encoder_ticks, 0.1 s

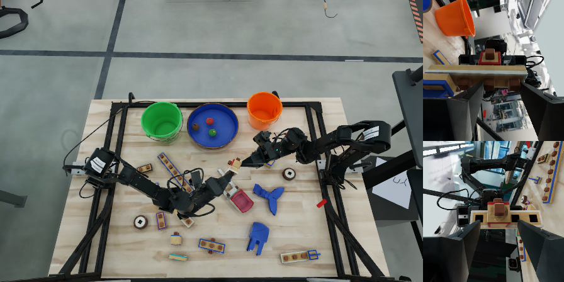R joints -18 89 16 75 -40 80, 8 -97 190, -35 94 3, 18 9 -98, 49. L joints -21 116 59 60 -59 -76, -44 -41 203, 59 -80 2, -17 -11 98, 45. Camera -297 9 1021, 43 1 -90, -1 -100 -2
1839,3062,2230,2896,1596,2957,49,1805,3366,2716,2734,1382,1185,45

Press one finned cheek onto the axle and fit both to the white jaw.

1830,3055,2218,2902,1587,2958,49,1805,3366,2716,2734,1382,1185,29
